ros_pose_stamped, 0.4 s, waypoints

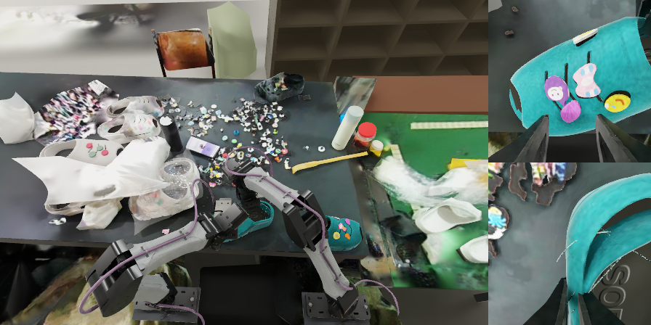R 339 10 66, 3 -11 -99, -95 -31 0, 6. L 230 99 112, 45 -2 -89, 3 -100 4, 39. Camera -93 17 1007, 55 2 -83, 4 -100 0
right_pose: {position: {x: 0.3387, y: 0.0103, z: 0.0658}, orientation: {x: 0.809, y: -0.584, z: 0.047, w: 0.036}}
right_gripper: {position: 0.0060}
left_pose: {position: {x: 0.2302, y: 0.0995, z: 0.1116}, orientation: {x: 0.973, y: 0.018, z: 0.229, w: 0.014}}
left_gripper: {position: 0.0389}

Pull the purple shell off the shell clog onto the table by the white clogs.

right_gripper: {position: 0.0000}
left_pose: {position: {x: 0.2315, y: 0.1006, z: 0.0929}, orientation: {x: 0.976, y: 0.005, z: 0.218, w: 0.017}}
left_gripper: {position: 0.0396}
